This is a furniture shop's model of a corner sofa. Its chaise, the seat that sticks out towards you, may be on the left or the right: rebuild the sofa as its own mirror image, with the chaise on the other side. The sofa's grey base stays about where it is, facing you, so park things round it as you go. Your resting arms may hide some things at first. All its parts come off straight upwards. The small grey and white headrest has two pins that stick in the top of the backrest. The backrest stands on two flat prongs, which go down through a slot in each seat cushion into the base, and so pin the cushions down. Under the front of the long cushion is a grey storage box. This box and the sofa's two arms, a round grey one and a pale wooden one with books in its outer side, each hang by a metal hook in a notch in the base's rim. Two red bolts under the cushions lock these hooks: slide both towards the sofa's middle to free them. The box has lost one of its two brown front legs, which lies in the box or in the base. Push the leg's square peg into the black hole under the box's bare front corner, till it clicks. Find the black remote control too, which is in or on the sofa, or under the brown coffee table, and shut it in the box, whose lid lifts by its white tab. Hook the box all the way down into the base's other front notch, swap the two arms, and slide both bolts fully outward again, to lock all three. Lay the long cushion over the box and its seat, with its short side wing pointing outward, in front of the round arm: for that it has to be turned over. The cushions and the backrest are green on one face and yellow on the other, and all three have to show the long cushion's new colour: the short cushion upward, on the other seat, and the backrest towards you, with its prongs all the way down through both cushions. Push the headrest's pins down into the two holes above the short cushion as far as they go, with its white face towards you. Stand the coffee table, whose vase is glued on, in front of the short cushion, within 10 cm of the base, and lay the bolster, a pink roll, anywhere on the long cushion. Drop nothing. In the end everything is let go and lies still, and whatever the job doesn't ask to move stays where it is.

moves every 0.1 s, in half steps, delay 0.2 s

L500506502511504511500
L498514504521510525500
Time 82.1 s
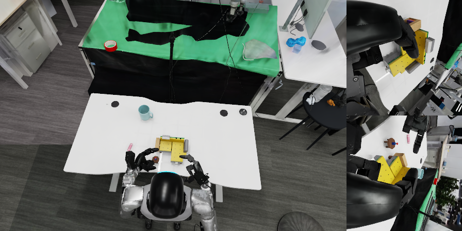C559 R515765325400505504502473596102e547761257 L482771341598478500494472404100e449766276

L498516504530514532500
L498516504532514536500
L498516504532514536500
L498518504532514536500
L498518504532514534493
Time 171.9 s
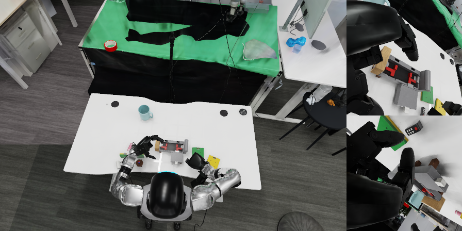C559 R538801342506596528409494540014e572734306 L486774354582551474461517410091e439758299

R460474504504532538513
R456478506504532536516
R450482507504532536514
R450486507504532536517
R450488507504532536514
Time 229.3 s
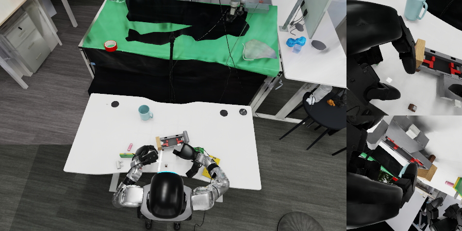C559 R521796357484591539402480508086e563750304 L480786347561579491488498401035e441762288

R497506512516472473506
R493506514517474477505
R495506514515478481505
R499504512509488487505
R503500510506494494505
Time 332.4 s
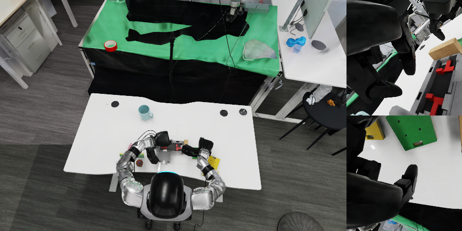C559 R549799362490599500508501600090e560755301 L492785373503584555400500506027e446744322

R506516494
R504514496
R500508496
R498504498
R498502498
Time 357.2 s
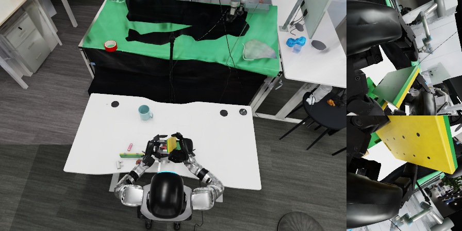C559 R506774364427559535496445584071e558757300 L497762356598510517508558419090e443761298

L514506503
L508504504500500502460
L502504502500500502460
L502502502500500502460
L502500502500500502460
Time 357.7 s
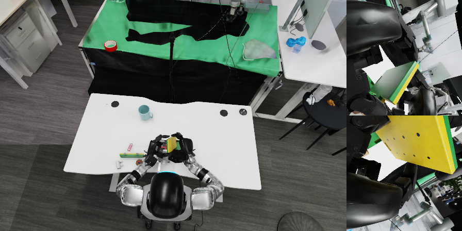C559 R506774364427559535496445584071e558757300 L500763356598510517508558419078e445762299

L502500502500500502460
L502500500500500502460
L500500500
hold
hold
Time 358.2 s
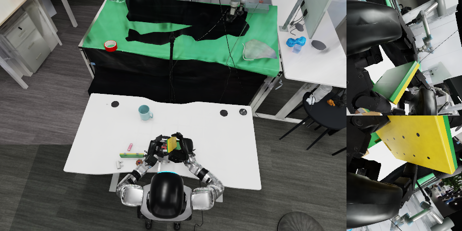C559 R506774364427559535496445584071e558757300 L500763356598511517508558419071e445762299

hold
R498500500500500500528
R498500500500500500528
R498502500500500500524
R500502500500500500515
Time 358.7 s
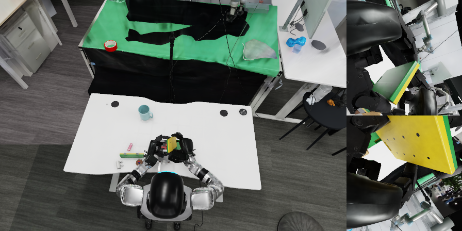C559 R506774364427559535496445584075e558757300 L500763356598512517508558419071e445762299

R500502500500500500510
R502502500500500500507
R502502500500500500506
R502502500500500500505
R502502500500500498505
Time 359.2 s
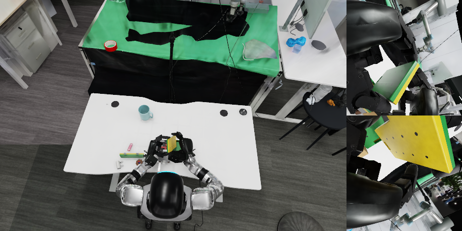C559 R505774364427558535496445583088e558757300 L500763357598512517507557419071e445762299

R522502501500500500505
R542502502500500500505
R554500501500500502505
R556498503500500502505
R536496502 L498500498511508509490
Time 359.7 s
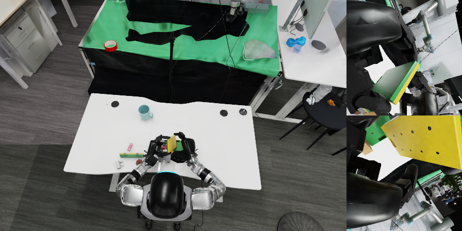C559 R510775364427559535495445583089e560756299 L500763356598512517507558419071e444761300

R516496503 L496502494519516521490
R504498502 L494504492528520530490
R504500502 L493508490528520532490
R504500502 L493508490528518532490
R504500502 L492508492528516534490
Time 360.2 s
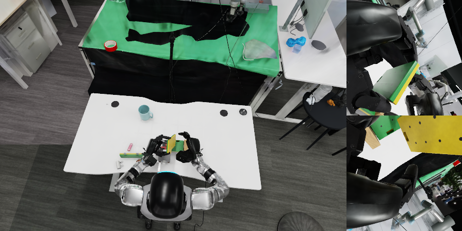C559 R515774365427558535495444583089e563754298 L500763356597521510493567426071e443759302

L490508493528516534490
L490508493528514534490
L490510493528512534490
L492510494530512534490
L492508494530512534490
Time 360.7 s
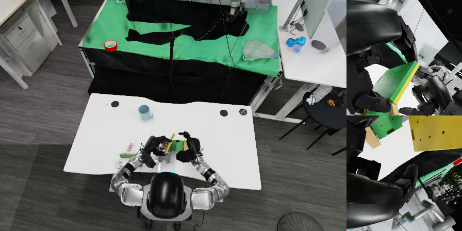C559 R516774365427558535496445583089e563754298 L498764353590544504465576445071e439755306

L492508496530510534490
L490510497530510534490
L490510501530508534490
L488514501530506534490
L490514501530504534490
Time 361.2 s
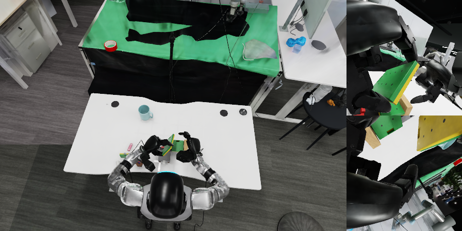C559 R516774365427558535496445583089e563754298 L498766351576565507440573468071e436751308

L490518503530504536490
L490518505530504536490
L488522507530504536490
L490522507530504536490
L490526509530502536490
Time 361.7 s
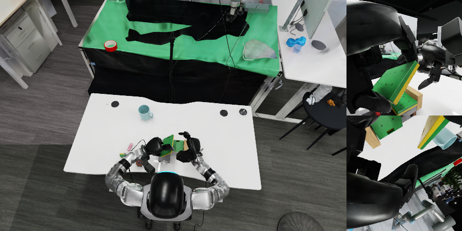C559 R516774365427558535496445583089e563754298 L497770349559579517422561486071e433748308

L490528509530500536490
L489534511528500538490
L489538513528500538490
L489544515526498541490
L493548514526498539490
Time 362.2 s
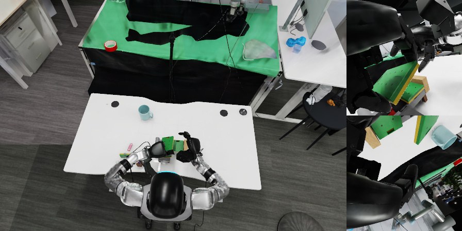C559 R516774365427558535496445583089e563754298 L496778348534588533406535503071e433748309

L493530514519496525490
L493526516515496521490
L493526516513496519490
L495528514511496519490
L491520515509494514490
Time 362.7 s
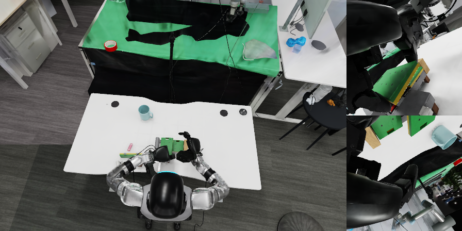C559 R516774365427558535496445583089e563754298 L495787348514588545401512508071e435749309

L493516514506494508490
L493514514504494504490
L495516512504496502490
L495514512
L497514510504496502490
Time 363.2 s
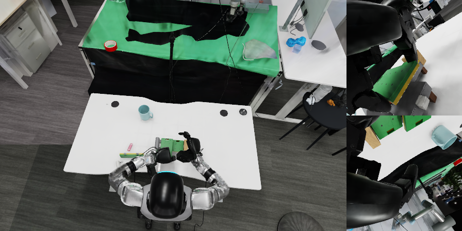C559 R516774365427558535496445583089e563754298 L495792349506587549400502509071e437751310

L495514510502494502490
L495508510502494502490
L495504510
L494500508
L496498508
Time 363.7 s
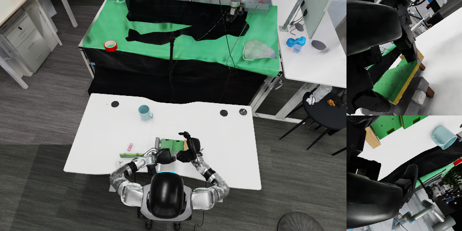C559 R516774365427558535496445583089e563754298 L495795349505587550400500509071e438752310

L494498508
L494498508
L496498508
L496498506
L498498504
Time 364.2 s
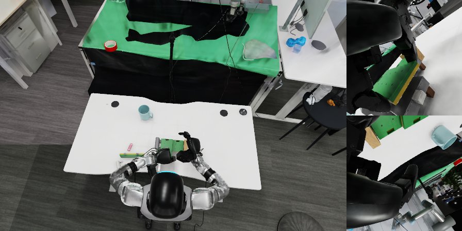C559 R516774365427558535496445583089e563754298 L495795350504586550400500508071e438752310

hold
hold
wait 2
L496508500
L494514500500498498490
L494518502
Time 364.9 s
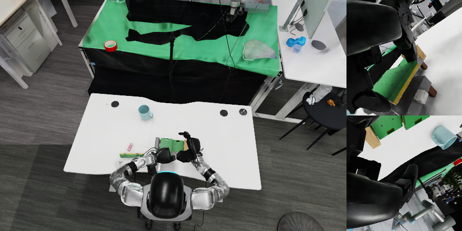C559 R516774365427558535496445583090e563754298 L494795350504586550400500507071e438752310

L498520500
L500520498
L500520498
L500516498
L502510498
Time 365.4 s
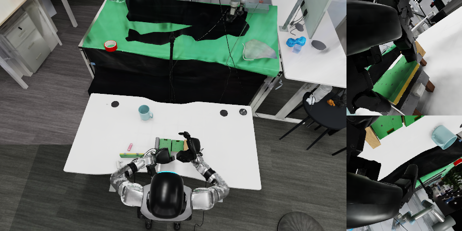C559 R516774365427558535496445583090e563754298 L493798351504586550400502505071e439753309

L502506496
L502504496
L502502496
L504502496
L504502496
L502502498
hold
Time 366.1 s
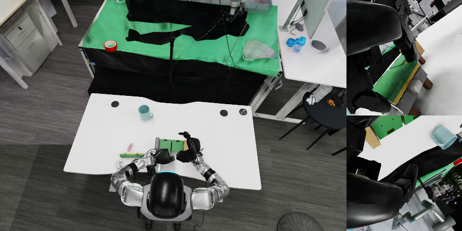C559 R516774365427558535496445583090e563754298 L493799351504586550400501505071e439753309

hold
hold
L500500500500500500527
L500500500500500500527
L500500500500500500524
L500500500500500500514
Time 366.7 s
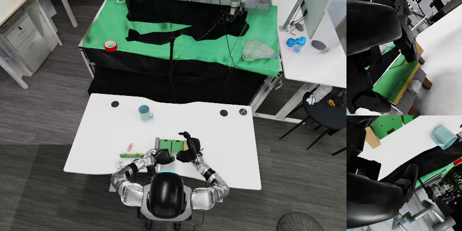C559 R516774365427558535496445583090e563754298 L493799351504586550400501506075e440753309

L500500500500500500510
L500500500500500500507
L500500500500500500506
L500502500500500500505
L500500500500500500505
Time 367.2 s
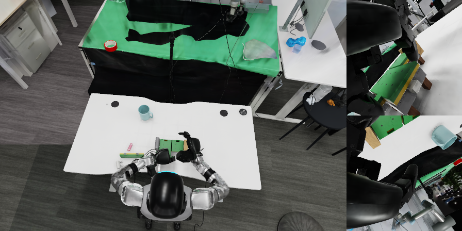C559 R516774365427558535496445583090e563754298 L493799351504586550400501506089e439753309

L500484502502500498500
L502466504506502498500
L496450500502496498500
L490442497496490500500
L471442492494474498500
L459444488496462498500
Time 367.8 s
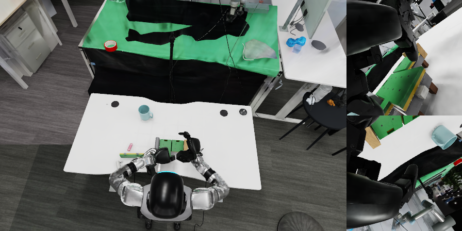C559 R516774365427558535496445583090e563754298 L493794351503585552400501505090e437752308

L452450495498454496491
L452452505502452496491
L447462511502452496486
L445468511502452496488
L445476515502450498484
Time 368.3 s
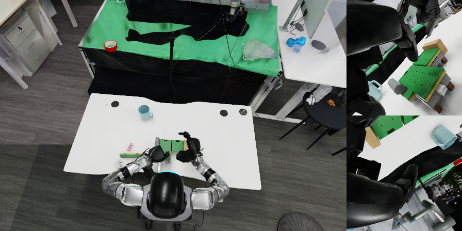C559 R516774365427558535496445583090e563754298 L483785349489587548403501476086e430750301

L445480515502450498489
L443486517502450500485
L443490517502452500489
L443496519502450502486
L443498519502450502490
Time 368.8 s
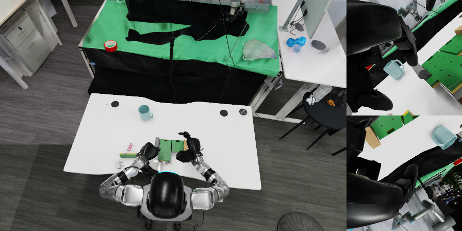C559 R516774365427558535496445583090e563754298 L471782352473588540418501442065e428750296

L441504517502450502486
L437510518502450502489
L439516515502450502488
L439518515502450504492
L441524511500450504495
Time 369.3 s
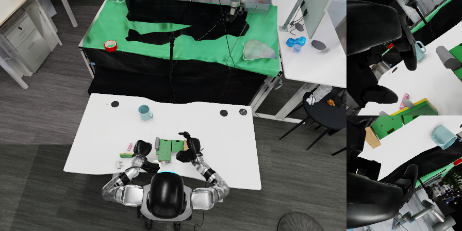C559 R516774365427558535496445583090e563754298 L460783355462588527444501417046e431754294

L440526509500450506500
L446528507502454506500
L452526505502460506500
L460524502502466504500
L472512502502478504500
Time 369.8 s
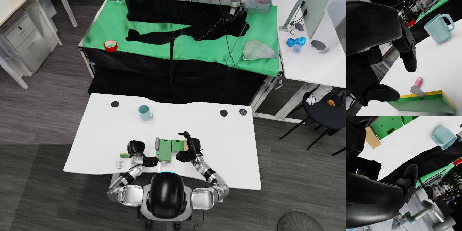C559 R516774365427558535496445583090e563754298 L450790357454588511476500403040e436758295

L478510501502484506500
L482508501504488506500
L484510501504488504500
L484508501504488504500
L486510499502488504500
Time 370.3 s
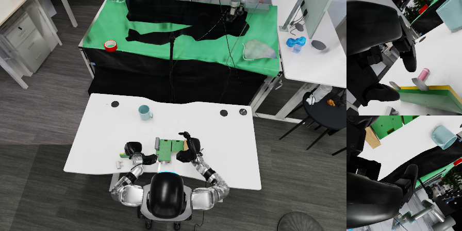C559 R516774365427558535496445583090e563754298 L445794357452588503492499400040e440761295

L486510501502490504500
L486506501502492504500
L490502503502494504500
L496498502
L498496502
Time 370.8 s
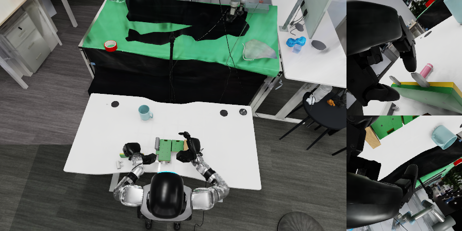C559 R516774365427558535496445583090e563754298 L442797356451587500500500400040e442762295

L498496502
L498496502
hold
hold
hold
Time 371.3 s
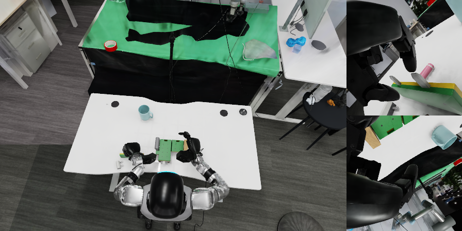C559 R516774365427558535496445583090e563754298 L442797357451587500501500400040e442762296

hold
hold
L500514500500502500500
L500524500
L500530500500504500500
L500524498
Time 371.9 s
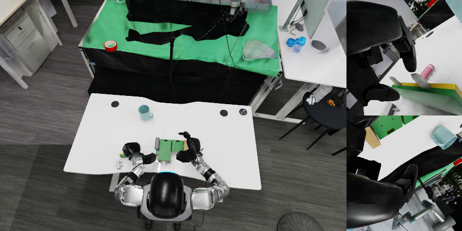C559 R516774365427558535496445583090e563754298 L442797357450586501501501400040e443762296

L500520498
L502520496
L502522496
L502522496
L502522496
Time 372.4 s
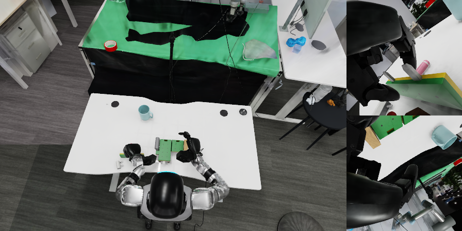C559 R516774365427558535496445583090e563754298 L442801357449586502499502400040e444763296

L502516498
L500510498498500498462
L502506498498500498462
L504504500498500496476
L504502500498500498490
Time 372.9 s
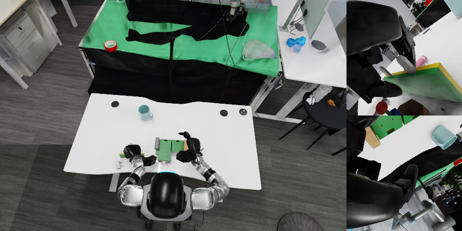C559 R516774365427558535496445583090e563754298 L442804357449586501499501400021e446763296

L504504500498500498490
L504504498500500498490
L504504498
L502502498
L502502498
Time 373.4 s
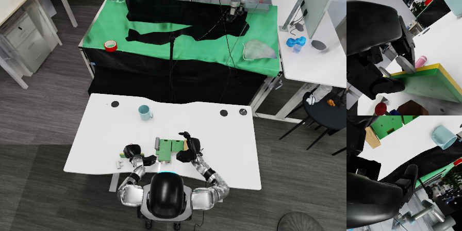C559 R516774365427558535496445583090e563754298 L442804357450586501500501400014e446763296

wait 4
R500484500493500510496 L502486504502502500490
R498470502485500523500 L504472508506504500490
R498460504480498533484 L502454504504502498490
R496460504478498535485 L496440502502498498490
R496460504478500535472 L500440504501500482490
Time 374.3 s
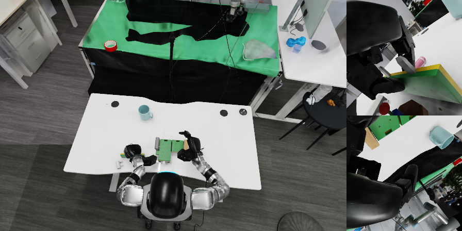C559 R516772365422554532500449586088e564754298 L443803356452588501499500400014e445763295

R494458504478500537478 L508446508500504468490
R494460504478502537470 L517450511502506456490
R492462504478502537479 L521450513501506454490
R490464503478502537484 L525450513501504454490
R488468503478502537492 L525450515501504454490
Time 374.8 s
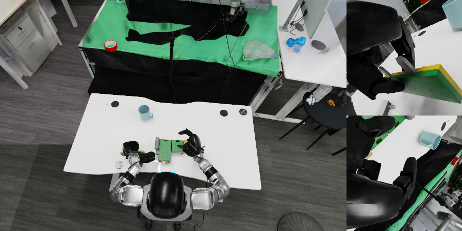C559 R515764366410537525512466593051e564754298 L445793357470595500496498400014e438760294

R486466501480502537500 L527450515501504454490
R484466501480502537500 L527450516503504454490
R488476501487502523500 L531448518503504454490
R494488500495500510500 L533448518503506454490
R498494500 L537450518501506454490
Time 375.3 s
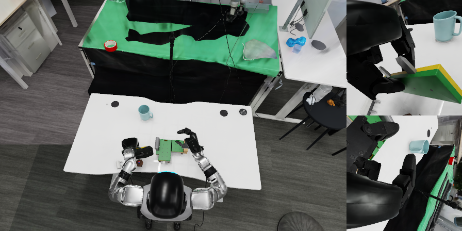C559 R512758366404515523521486597040e562755299 L452785358506600498492498400014e436758295

R498492500 L539452518501506454490
R498494500 L539452518501504454490
R498494500 L539454518501504454490
R498494500 L541454518499504454490
R498496500 L541456518499506454490
